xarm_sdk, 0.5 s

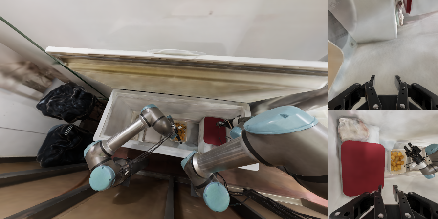R 430 -453 529, 15 33 -93, 2 94 33, 31. L 272 -150 240, -80 -52 -30, -29 -10 95, 54. Camera 172 -72 1448, 36 11 -92, 11 -99 -8
right.set_servo_cartesian([429.6, -453.0, 528.6, 160.4, 7.7, 176.2])
right.set_gripper_position(304)
left.set_servo_cartesian([271.6, -150.3, 240.1, 107.2, -4.1, -58.4])
left.set_gripper_position(522)

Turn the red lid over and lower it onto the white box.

right.set_servo_cartesian([429.5, -452.9, 528.5, 160.4, 7.8, 176.2])
right.set_gripper_position(296)
left.set_servo_cartesian([312.8, -225.2, 320.6, 85.2, 37.5, -43.4])
left.set_gripper_position(431)
